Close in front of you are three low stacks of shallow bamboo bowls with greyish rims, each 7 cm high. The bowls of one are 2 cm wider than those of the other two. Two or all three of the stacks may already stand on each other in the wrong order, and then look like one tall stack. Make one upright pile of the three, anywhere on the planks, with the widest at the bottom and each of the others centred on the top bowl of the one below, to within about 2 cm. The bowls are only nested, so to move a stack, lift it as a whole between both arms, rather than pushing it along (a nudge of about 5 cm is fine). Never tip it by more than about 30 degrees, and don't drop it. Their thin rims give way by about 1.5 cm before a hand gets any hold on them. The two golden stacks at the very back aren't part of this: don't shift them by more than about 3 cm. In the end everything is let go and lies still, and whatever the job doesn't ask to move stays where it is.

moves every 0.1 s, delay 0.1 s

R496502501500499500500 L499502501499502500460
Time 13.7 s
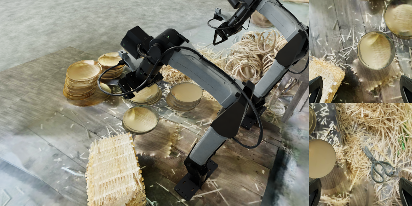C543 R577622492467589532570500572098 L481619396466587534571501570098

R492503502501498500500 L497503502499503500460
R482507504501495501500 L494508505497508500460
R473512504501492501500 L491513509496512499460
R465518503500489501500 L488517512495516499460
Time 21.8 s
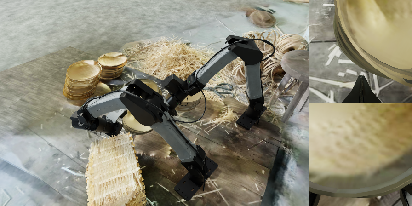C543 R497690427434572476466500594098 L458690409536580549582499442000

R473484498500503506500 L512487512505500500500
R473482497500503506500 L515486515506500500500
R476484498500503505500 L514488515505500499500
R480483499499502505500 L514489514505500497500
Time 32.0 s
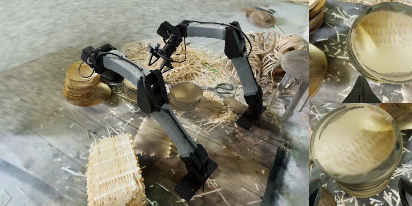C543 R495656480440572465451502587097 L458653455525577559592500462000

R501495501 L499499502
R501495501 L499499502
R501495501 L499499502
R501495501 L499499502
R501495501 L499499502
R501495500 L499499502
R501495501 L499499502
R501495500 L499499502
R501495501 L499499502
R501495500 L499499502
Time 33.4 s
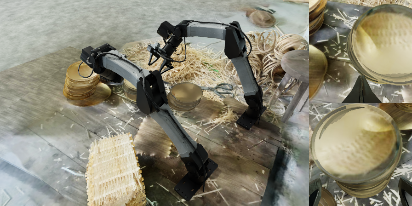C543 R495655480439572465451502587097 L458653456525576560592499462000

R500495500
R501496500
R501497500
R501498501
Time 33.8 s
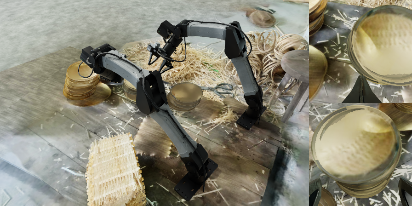C543 R495655480439571465451501587097 L458653456526576560592499462000

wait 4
R505499501 L504498501
R509498502500499500500 L508494502
R521497504500497501500 L519489505499499501500
R530498505500495501500 L530482506498499501500
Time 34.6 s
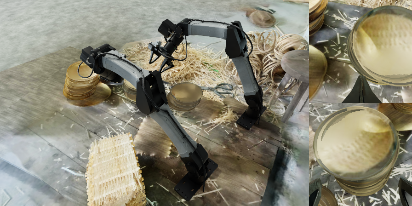C543 R497653481438571465452501587097 L458653456526575560593498463000

R539503504500493501500 L542475507497499502500
R541508502500492501500 L549469509498499504500
R531510499500492501500 L540476506498499504500
R531514498499492502500 L539486501497497503500
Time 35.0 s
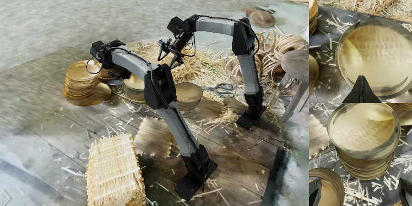C543 R509651484439570463448500586097 L468648459526576559593497463000

R535519496498492502500 L539497499496496503500
R535520496497492502500 L540500497496497502500
R534520495497493503500 L544501495497497502500
R534521492497492505500 L544504492497496503500
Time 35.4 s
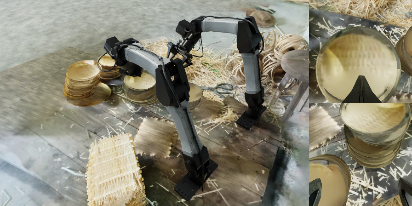C543 R520654485440568459444500583097 L480648460524577559594498465000

R535521491496493505500 L544507490497496503500
R533521490496494505500 L543511488497496502500
R530522488496494506500 L540516485498496502500
R528522486496494506500 L538519483497495502500
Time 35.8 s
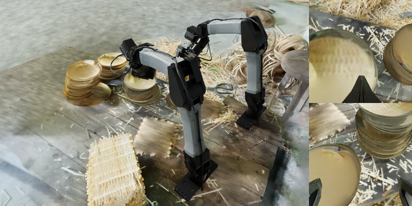C543 R531659484439564454441501580097 L493652459522578559595498467000

R526522486496495506500 L536522481497496502500
R525523485496496505500 L535524479498496502500
R523522485496497505500 L532525478499496502500
R520521486496498505500 L529524478498496502500
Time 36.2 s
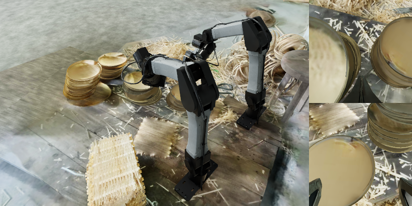C543 R539664481437560450438501579097 L502659455520578559595498470000

R517519487496498505500 L525521480498497502500
R514516488497498504500 L520518482499497502500
R511514489498498504500 L517515484499498502500
R509512490498499503500 L515512486499498503500
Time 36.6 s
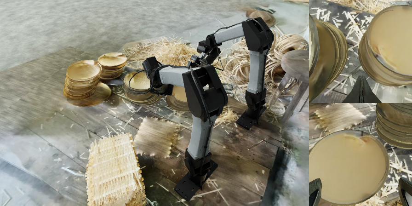C543 R545669477435555447438502578097 L510667449519578559596497473000

R507511492 L511507489500499503500
R506510493 L510506490500499503500
R505510493 L509505491500499503500
R506510492498499501500 L509506490500499503500
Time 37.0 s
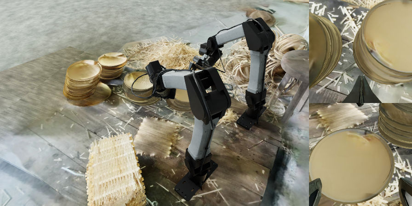C543 R547670476434553447437500578097 L513670446519578559596497474000

R506510492 L509506491500500503500
R506511492 L509507490500500503500
R506511492497500501500 L509507491500500503500
R505509493 L508504492500500503500
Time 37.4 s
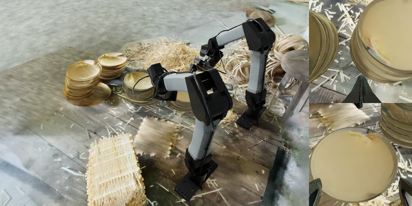C543 R548671475434552446437500578097 L514672445519578559597496474000

R504508494 L506502494500500504500
R503507494 L505500495500500504500
R503507494 L505501495500500504500
R502507495 L505501495500500503500
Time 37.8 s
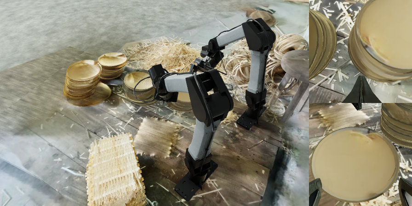C543 R548672475433551446437500578097 L515672444518578559597497474000

R502508495 L505501495500500503500
R503508495 L505501495500500503500
R503508495 L505501495500500504500
R503508494 L505501495500500504500
R503507494 L504501495500500504500
R503508494 L504500495501500503500
R502508494 L504500495501501503500
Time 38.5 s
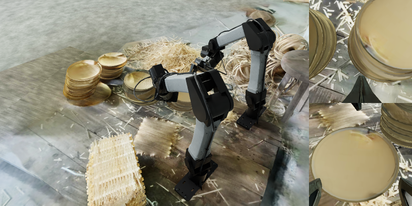C543 R548672475433551446437499578097 L515673445518579559597497475000

R502507494 L504501494500501503500
R503508494 L505501495500501503500
R503508494 L505500495500501503500
R503507494 L504501495500500503500
R503507494 L504501495500501503500
R503508495 L505501494500501503500
R502508495 L504500495500501503500
R502508495 L504500495500500503500
R503508494 L504500495500501503500
R503507494 L504500495500501503500
R503507494 L504500495500501503500
R503508494 L504500495500501503500
R502508495 L505500495500500503500
R503508494 L504501495
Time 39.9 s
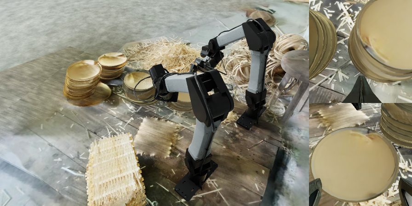C543 R548672475433551447437499578097 L515672445518578560597497475000

R503507494 L504502495
R503507494 L503502496
R502508494 L503502496
R503513493497500498500 L505504495
R503518491495500497500 L507506494500501503500
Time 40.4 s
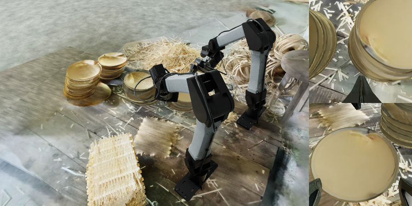C543 R548672475433551447437499578097 L515672444517578560597498475000

R504531489494500496500 L510514494500501503500
R505543487492500495500 L512521493500501503500
R506553484490500494500 L512532491497501502500
R506557482490500494500 L510539490495500501500
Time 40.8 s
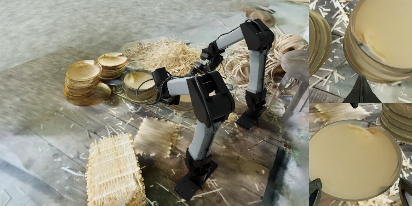C543 R548676475432552448437496578097 L517675444517578560596499474000

R503552479491499494500 L510538494495500501500
R501547475492500495500 L512536495495500500500
R495532474493500496500 L514524500497499501500
R491518471493499496500 L514516503
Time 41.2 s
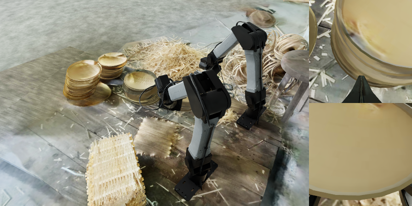C543 R548691474432552448438496578097 L520685443518579559596499472000

R489509472492499496500 L515508507499500501500
R491505473492500497500 L514503508500500500500
R494502477492500497500 L511500508
R496499479492500498500 L511498507501501500500
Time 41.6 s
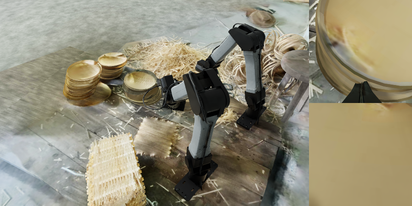C543 R544694469432551447437496577097 L525687446519579559596498471000

R497499481492499499500 L511498507502502499500
R497499479492498501500 L513497508502504499500
R496498477492497502500 L516496508502505498500
R496497476493496502500 L517496508503506498500
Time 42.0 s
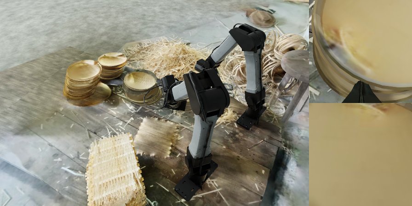C543 R543693469432551448439499579097 L526687446519579559596497472000

R495495475492496503495 L519495509503507497500
R494493474492495504495 L522495509503508496500
R493492474491495505495 L525494509504509496500
R493492474491495505507 L524494509504509496500
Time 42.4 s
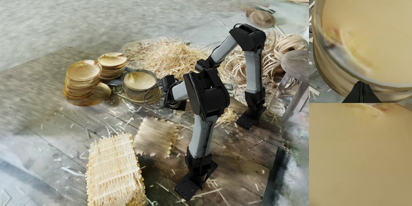C543 R543693469431551448439499579097 L526687446519579559596497472000

R493492474491495505500 L524494509503508496500
R493492474491495505500 L524494509503508496500
R493492474491495505500 L524494509504508496500
R494492474491495505500 L524494509504509496500
R493492474491495505500 L524494509503509496500
R493492474491495505500 L524494509503508496500
R493492474491495505500 L524494509504508496500
R491482477492495506500 L524480511506509496500
R488472480493495508500 L524466512508509497500
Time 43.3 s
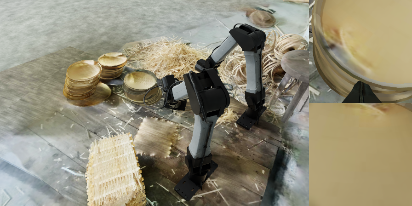C543 R543693469431551448439499579097 L526687446519579558596497472000

R487454481494495508500 L524449512509509497500
R486440482493495509500 L524435514510509497500
R482430484494495509500 L520426515511509497500
R479428484494495509500 L517424515510510496500
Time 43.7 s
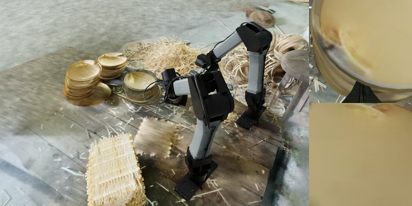C543 R542682468432551447438499579097 L526677446518580558596498473000

R471429483493494509500 L510433516508510495500
R464430482492494508500 L503441518506510494500
R456440481490494506500 L495445519507511493500
R451448481488494504500 L492447521507513493500
